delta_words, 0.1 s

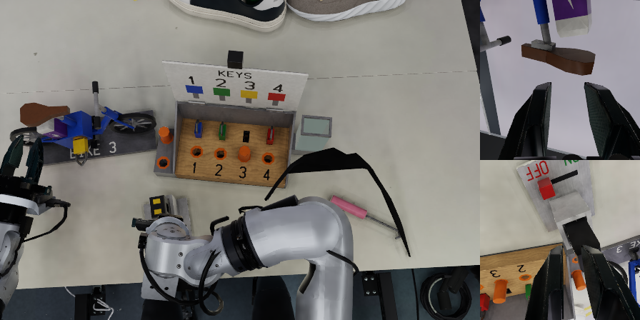R -118 714 81, -17 95 27, -98 -20 10, 15. L -344 673 214, 14 0 99, -99 9 14, 26. Camera 835, 0 96 27, 100 0 0

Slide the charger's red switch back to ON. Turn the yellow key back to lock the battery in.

R right 7 down 3 near 12 tipnear 8 cw 5 tipleft 6 close 15 L left 7 down 14 near 1 tipnear 1 ccw 1 tipright 11 open 4
